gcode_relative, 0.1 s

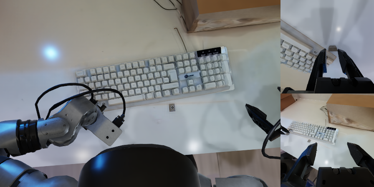R 170 -273 170, 73 35 -59, 40 -92 -6, 80. L 172 128 20, 1 0 -100, -72 70 -1, 29. Camera 105 7 689, 19 -1 -98, -7 -100 0

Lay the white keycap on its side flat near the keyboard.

T2 G91 G1 X1.2 Y-0.4 Z0.2 A0.0 B0.0 C0.0 S30.8
